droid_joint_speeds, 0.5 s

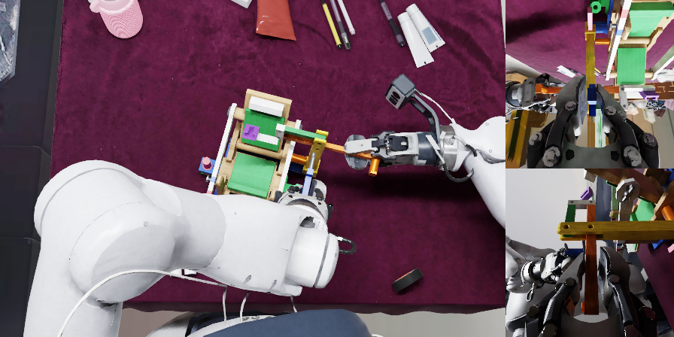R joints -37 -39 11 -64 73 -23 77, 427 -136 215, -3 100 -1, -1 -1 -100, 15. L joints -43 -101 37 -114 69 -36 -22, 345 -60 240, 50 -12 -86, 22 98 0, 10. Camera 118 21 1326, 24 0 -97, 2 -100 0

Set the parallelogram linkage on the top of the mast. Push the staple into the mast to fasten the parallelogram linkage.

[0.00, 0.00, 0.00, 0.00, 0.00, 0.00, 0.00, 1.00, 0.12, -0.02, 0.01, 0.07, 0.05, -0.04, -0.04, 1.00]
